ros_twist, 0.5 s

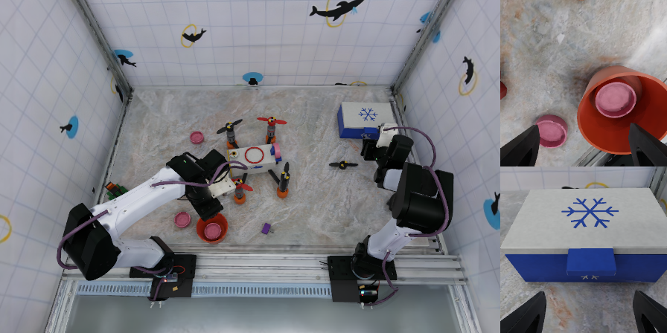R 421 -396 94, 90 -3 -43, -3 -100 -1, 61. L 156 165 115, 4 -4 -100, -80 -60 -1, 63. Camera -172 14 950, 49 2 -87, 1 -100 -2

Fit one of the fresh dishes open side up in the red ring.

right_twist: {linear: {x: 0.000, y: -0.001, z: 0.000}, angular: {x: -0.01, y: 0.00, z: -0.01}}
right_gripper: {position: 0.062}
left_twist: {linear: {x: 0.114, y: 0.022, z: 0.008}, angular: {x: -0.03, y: -0.01, z: 0.08}}
left_gripper: {position: 0.068}
